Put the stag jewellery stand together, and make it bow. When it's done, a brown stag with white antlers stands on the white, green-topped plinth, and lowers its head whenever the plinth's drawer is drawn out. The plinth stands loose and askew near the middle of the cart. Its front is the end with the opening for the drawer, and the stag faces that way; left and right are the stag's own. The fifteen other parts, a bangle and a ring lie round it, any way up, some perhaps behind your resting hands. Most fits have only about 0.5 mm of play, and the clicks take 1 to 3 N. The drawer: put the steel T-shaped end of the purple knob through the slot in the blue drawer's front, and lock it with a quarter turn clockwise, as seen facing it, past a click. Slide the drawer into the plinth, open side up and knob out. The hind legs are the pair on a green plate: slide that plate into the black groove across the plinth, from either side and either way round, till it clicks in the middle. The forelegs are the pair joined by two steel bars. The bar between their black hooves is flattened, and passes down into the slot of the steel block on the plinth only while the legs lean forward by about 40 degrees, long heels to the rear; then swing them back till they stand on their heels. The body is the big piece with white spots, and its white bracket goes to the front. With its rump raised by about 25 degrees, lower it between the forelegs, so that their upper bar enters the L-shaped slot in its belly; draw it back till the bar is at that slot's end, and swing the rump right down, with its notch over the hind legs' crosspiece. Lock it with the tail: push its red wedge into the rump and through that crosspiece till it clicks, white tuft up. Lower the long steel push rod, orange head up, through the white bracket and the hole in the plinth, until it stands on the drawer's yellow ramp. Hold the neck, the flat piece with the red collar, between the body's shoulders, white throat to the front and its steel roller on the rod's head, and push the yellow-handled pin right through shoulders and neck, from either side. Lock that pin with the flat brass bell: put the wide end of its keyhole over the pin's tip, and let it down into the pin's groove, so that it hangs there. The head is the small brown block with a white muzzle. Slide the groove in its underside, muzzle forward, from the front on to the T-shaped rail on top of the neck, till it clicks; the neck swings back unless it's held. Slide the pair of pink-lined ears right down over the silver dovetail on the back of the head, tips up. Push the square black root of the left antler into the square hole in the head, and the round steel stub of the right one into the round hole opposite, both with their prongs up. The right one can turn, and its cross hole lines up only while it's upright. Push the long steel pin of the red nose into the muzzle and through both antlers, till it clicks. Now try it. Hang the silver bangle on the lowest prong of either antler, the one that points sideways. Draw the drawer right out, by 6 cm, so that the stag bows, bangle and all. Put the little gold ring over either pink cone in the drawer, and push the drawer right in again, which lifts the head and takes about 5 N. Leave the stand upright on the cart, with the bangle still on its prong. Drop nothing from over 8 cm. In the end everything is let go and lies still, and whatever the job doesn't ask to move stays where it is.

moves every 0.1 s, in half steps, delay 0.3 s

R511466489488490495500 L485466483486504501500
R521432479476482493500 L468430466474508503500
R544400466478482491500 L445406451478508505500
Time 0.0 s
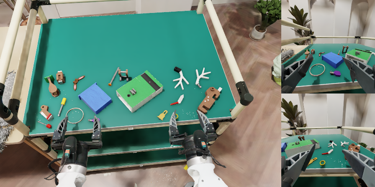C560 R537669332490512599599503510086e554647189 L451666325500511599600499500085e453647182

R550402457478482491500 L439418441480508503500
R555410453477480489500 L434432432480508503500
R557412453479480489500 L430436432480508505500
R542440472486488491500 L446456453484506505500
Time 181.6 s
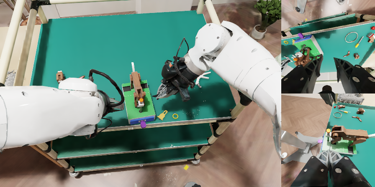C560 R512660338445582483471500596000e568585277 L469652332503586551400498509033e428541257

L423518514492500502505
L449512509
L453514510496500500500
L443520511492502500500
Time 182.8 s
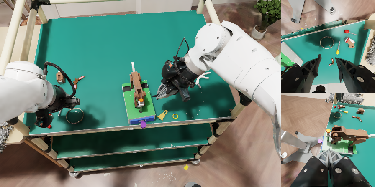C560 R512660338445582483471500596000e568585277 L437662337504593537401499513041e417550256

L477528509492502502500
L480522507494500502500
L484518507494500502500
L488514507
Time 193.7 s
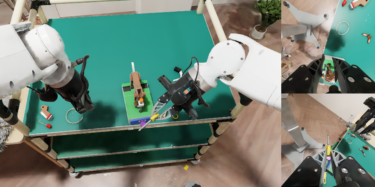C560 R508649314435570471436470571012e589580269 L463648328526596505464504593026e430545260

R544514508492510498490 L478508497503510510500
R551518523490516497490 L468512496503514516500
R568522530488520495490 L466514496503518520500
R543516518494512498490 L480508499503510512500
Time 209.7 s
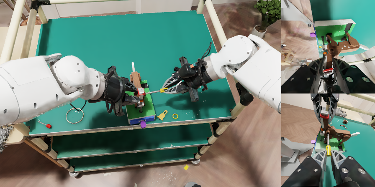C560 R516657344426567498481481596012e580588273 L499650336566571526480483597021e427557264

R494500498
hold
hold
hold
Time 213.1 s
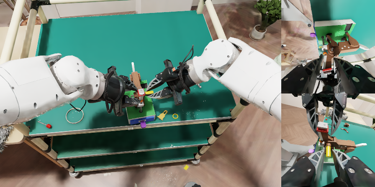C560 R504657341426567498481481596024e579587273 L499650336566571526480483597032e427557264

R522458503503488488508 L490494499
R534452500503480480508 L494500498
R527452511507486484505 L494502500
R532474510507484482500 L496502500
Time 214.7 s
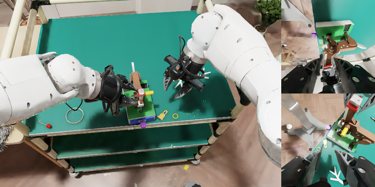C560 R523660341470593481432493573042e558583278 L497647335566571526481483597032e425556262

R500536494500494492500
R502528496500494494500
R502524498500496494500
R504518500
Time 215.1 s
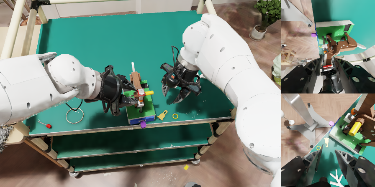C560 R524668340476595481428496569042e552588278 L497647335566571526481483597032e425556262

R502516500500498496500
R504516500500496496500
R502516498500496496500
R502514500
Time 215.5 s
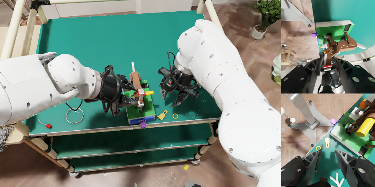C560 R523672340479596481426498567042e547592277 L497647335566571526481483597032e425556262

R502508500
hold
hold
hold
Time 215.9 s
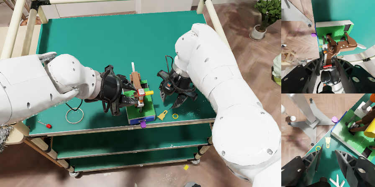C560 R523675339481596481425498566042e545593277 L497647335566571526481483597032e425556262

R494516492500500500490
R487530483500500500490
R487528481500502500494
R491524485e558474509
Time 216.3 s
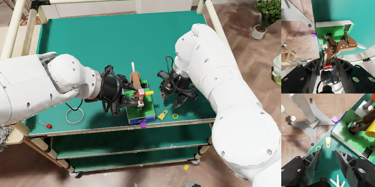C560 R523675339481596481425498566040e546593277 L497647335566571526481483597032e425556262

R497514486
R491518487
R496516492
R498510496
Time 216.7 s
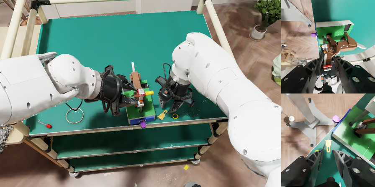C560 R521681336481596481426498567033e552592278 L497647335566571526481483597032e425556262

R498510496
R498512498
R498514498
R498512498
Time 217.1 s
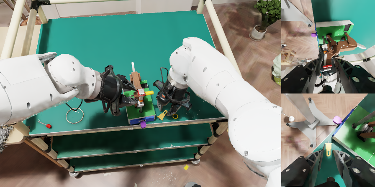C560 R520683335481596481425498566033e552592278 L497647335566571526481483597032e425556262

R500506498500500498468
R500502500500500498468
R498500500500500500482
R500500500500500500484
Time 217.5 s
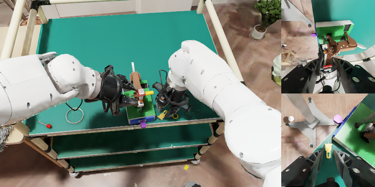C560 R520685334481596481425498567026e551594277 L497647335566571526481483597032e425556262

R500500500500500500484
R500500500500500500484
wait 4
R506472500504498502490 L486464495502508498493
R510444501508494504490 L473428489506518494493
R512412495518486509490 L466406492513526491500
R507402482525478511490 L468410490513530491500
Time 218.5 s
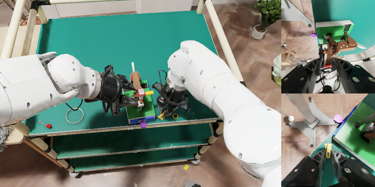C560 R520685334481596481425498566017e553592277 L497647335567570525482483597031e424555262

R507398476527476511490 L472414494513532491500
R503402476529476512490 L480416497515532489500
R501412478528478509490 L496442500513526491500
R499420480526480507490e570466456 L510464501508520492500
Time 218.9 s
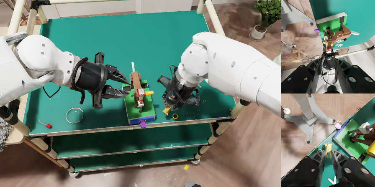C560 R523669333476597493419485557017e573575275 L491630331575565514501478597026e419551258

R499444488518486505490e550486469 L514484497504514494500
R495442490520486507490 L508494500502506498500
R497434488528482508490
R494448492520488505490
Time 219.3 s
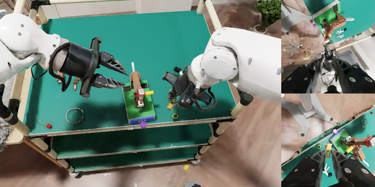C560 R524653329471596507413471541017e589564267 L490619331580559505516470594026e418551257

R493450490520486505490
R495438490526480503490
R495428486530478504490
R491428485532476504490
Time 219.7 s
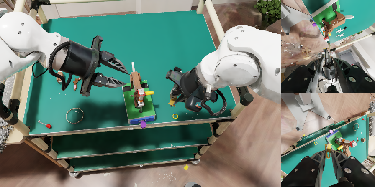C560 R524643327466592518411463527017e597561260 L491619331581559505517469594026e419552258

R489434485530476504490
R487438489530476504490e532512466
R487442489530476502490e528516469
R485446489530476500490
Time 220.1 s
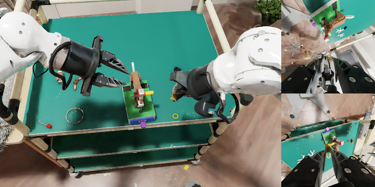C560 R523630325461587531409458504017e605559252 L491619331581559504517469594026e419552258

R483452489530476500490
R482454491528476498490
R482460493526474495490
R480462495528474496490
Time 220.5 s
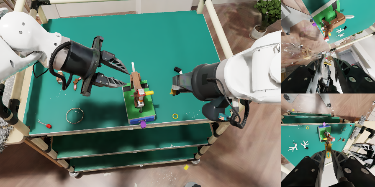C560 R521619323454579542411460479017e610561246 L491619331581559504517469594026e419552258

R482470497528474496490
R480474497526474495490
R480482499524474493490
R478488501524474493490
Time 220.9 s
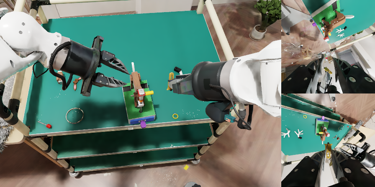C560 R517612322448571548416469455017e613562243 L491619331581559504517469594026e419552258

R478496503523472491490
R478502503523472491490
R477508509523472491490e495514514
R477514511520472493490
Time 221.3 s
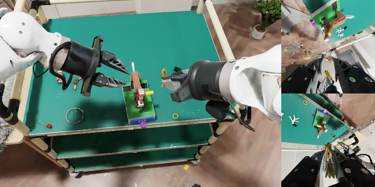C560 R513609322442565550426484434017e613564242 L491619331581559504517469594026e419552258

R475518513518472493490
R477522515521472491490
R479532517521472491490
R481538519519472491490
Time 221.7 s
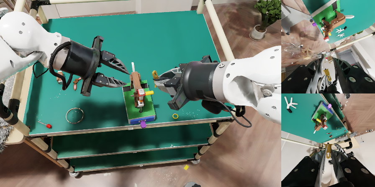C560 R508610324436561547442501419018e612565245 L491619331581559504517469594026e419552258

R483544521516472493490
R485540519512476495490
R491534516508484494490
R491526514508486496490
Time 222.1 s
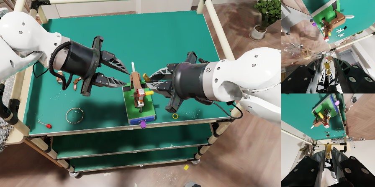C560 R503616327430558541461517409018e609566250 L491619331581559504517469594026e419552258

R493522512506488496490
R495520510504492498490
R495514510506492498490
R498514508504492498490
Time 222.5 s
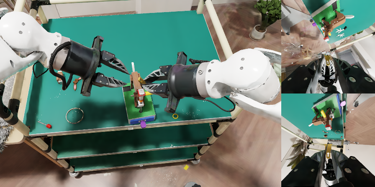C560 R501623329427558535474525407018e606567254 L491619331581559504517469594026e419552258

R496512508504494498490
R496514508504494498490
R496512506504494498490
R500506504
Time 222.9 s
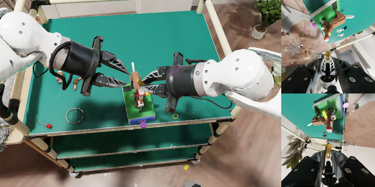C560 R500626331425558533480528406018e604567256 L491619331581559504517469594026e419552258

hold
hold
hold
L512508501
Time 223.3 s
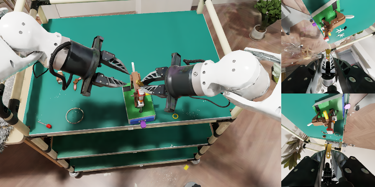C560 R499627331425558532483530406018e603567257 L491619331581559504517469594026e419552258

L522514499
L522514499
L518512497
L514512499
L514512497
L510510499
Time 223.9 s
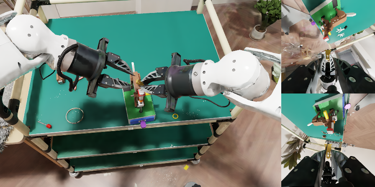C560 R499627332425558532483530406018e603567257 L494620331581559505517469594026e421553259

L510508499
L510510499
L512510501
L508506498498500500473
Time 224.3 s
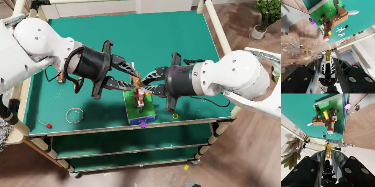C560 R499627332425558532483530406018e603567257 L497622331581559504517469594026e422553260

L502502500498500500473
L500500502500498500487
L500500500500498500489
L498500500500500500489
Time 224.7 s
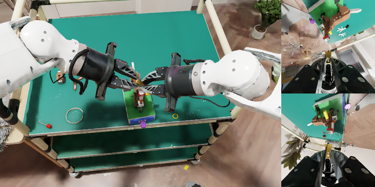C560 R499627332425558532483530406018e603567257 L499624331581559504517470594012e423554261

L498500500500500500489
hold
hold
hold
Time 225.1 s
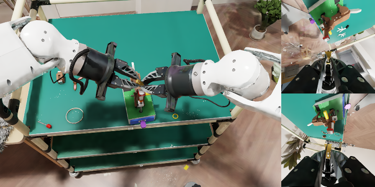C560 R500627332425558532483530406018e603567257 L499624331581559504517470594012e423554261

hold
R500500500500500500514
R500500500500500500513
R500500500500500500511
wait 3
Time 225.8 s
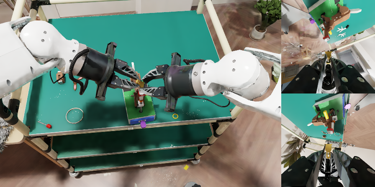C560 R499627332425558532483530406029e603567257 L499624331581559504517470594012e423554261

hold
R510492495494504506495
R521482491489510509495
R518484495485518513500 L492500504493490510490
R508488496481522517500 L484502505485480519490
R506498496481520517500 L477524509485480519490
R506502498483520515500 L473550509487482517490
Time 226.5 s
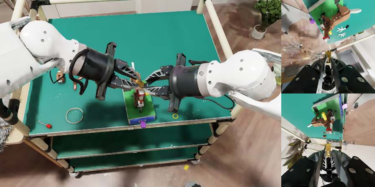C560 R502626331424556533477524406025e605568255 L498624331580560505516471595012e423553261

R504502498487514511500 L476552507487486513490
R502502496489512511500 L482554507489488511490
R504504500487516513500 L479564511489486513490
R504506498485516513500 L475572511487484513490
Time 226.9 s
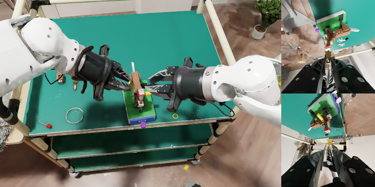C560 R503625331423552538461509408025e608570252 L493630333570571509505482598012e424551260

R504506500485516513500 L481572513487484515490
R506506500485518515500 L487574513485482517490
R504506498487514513500 L493560510487486513490
R504510498485516513500 L506544508489486513490
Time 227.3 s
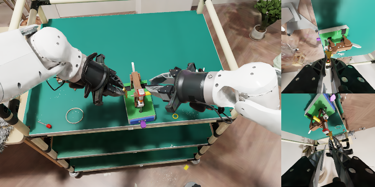C560 R504626331423549541451496413025e609572250 L488643335562578511495491599012e427555263

R506510502481522517500 L518532509487482515490
R506514500479524519500 L520516505491490510490
R506516502479524519500 L510506503
R506520500481522519500
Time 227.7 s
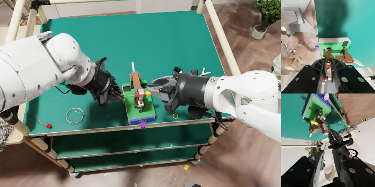C560 R505627331424546546441481422025e611575249 L486653338551585510483499599012e432559266

R508520502481524519500 L504502498
R508522502479524519500 L504502498
R506520502479522519500 L504502498
R506522502479524519500e502524496 L504500498
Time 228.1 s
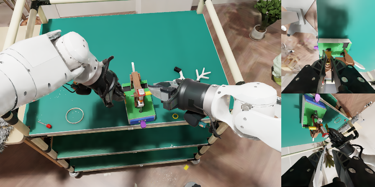C560 R507631332426542553433461437025e611577248 L488655339549587510480500598012e436560267

R506524504479524519500e502526496
R504524502479524521500
R506524504481524519500
R504524502481522519500
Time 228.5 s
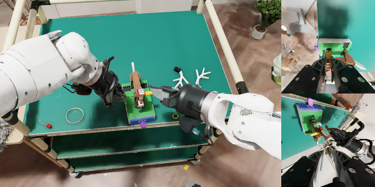C560 R508635332431541559430443457025e612581247 L488655338549587509480500598012e436560267

R502524504479522519500
R502526504479524519500
R502524506479524519500
R502524504479524519500
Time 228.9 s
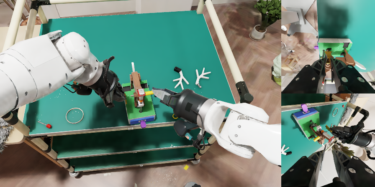C560 R509640334435541565434428479025e611585247 L488655338549587509480501598012e436560267

R502522506481524519500
R502524506479522519500
R502522506479522519500
R503518510481524519500
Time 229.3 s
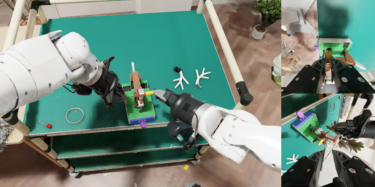C560 R510644335442542569443418502025e610588249 L488655338549587509480501598012e436560267

R500518508481524519500
R499518510479524517500
R499516510481522517500
R502508508489514511500
